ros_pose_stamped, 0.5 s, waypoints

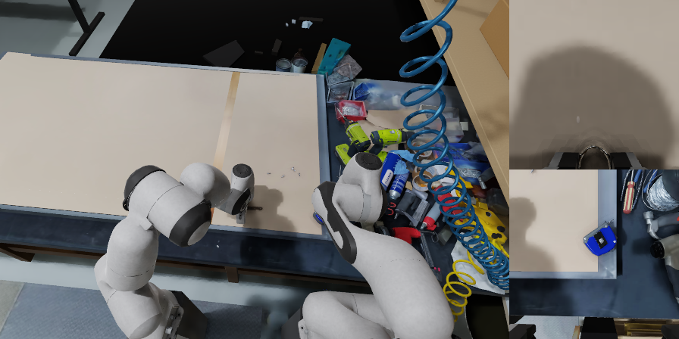R 330 -301 264, -1 2 -100, 0 -100 -2, 78. L 426 35 16, -1 -1 -100, 100 -1 -1, 20. Camera -127 -40 1154, 55 3 -83, 9 -100 2
right_pose: {position: {x: 0.3305, y: -0.3014, z: 0.2642}, orientation: {x: -1.000, y: -0.001, z: 0.003, w: 0.009}}
right_gripper: {position: 0.0780}
left_pose: {position: {x: 0.4255, y: 0.0354, z: 0.0157}, orientation: {x: -0.710, y: -0.704, z: 0.007, w: 0.001}}
left_gripper: {position: 0.0201}

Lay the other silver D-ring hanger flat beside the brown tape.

left_pose: {position: {x: 0.4207, y: 0.0405, z: 0.0174}, orientation: {x: -0.717, y: -0.697, z: 0.000, w: -0.002}}
left_gripper: {position: 0.0366}
